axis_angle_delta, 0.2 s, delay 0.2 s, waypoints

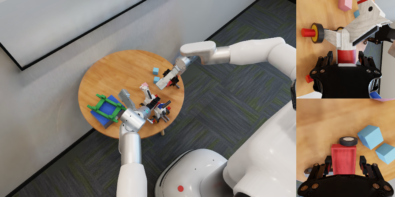R 550 -143 36, 32 3 -95, 94 8 32, 51. L 467 36 79, 29 -68 -68, 2 -70 71, 57. Camera 134 358 932, 38 -33 -86, -64 -77 0

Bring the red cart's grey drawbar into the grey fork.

right position: -0.1 0.1 -0.3; rotation: -0.13 0.96 -0.23 0.1; gripper: 0.0
left position: 0.1 -0.2 -0.1; rotation: 0.39 0.46 -0.80 0.7; gripper: 0.0
